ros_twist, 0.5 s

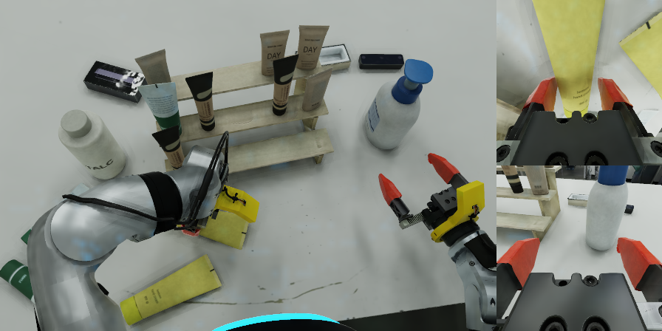R 293 -261 89, 95 27 -18, 27 -96 -1, 87. L 275 84 25, -7 21 -98, -93 35 14, 45. Camera 83 20 639, 41 -5 -91, -12 -99 0

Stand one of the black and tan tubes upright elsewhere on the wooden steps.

right_twist: {linear: {x: 0.000, y: 0.000, z: 0.000}, angular: {x: 0.00, y: 0.00, z: 0.00}}
right_gripper: {position: 0.087}
left_twist: {linear: {x: 0.001, y: 0.001, z: 0.000}, angular: {x: 0.00, y: 0.01, z: 0.00}}
left_gripper: {position: 0.060}
